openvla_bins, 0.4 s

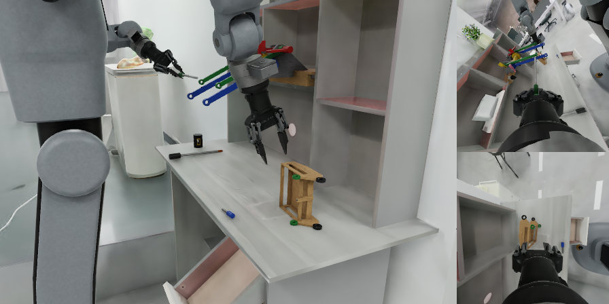R 115 9 838, 31 87 38, -86 43 -26, 54. L -168 -281 1258, 74 59 -30, -64 77 -6, 15. Camera 410, 0 -96 -28

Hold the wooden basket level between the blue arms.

141 112 148 112 124 173 136 133 135 116 128 127 127 0
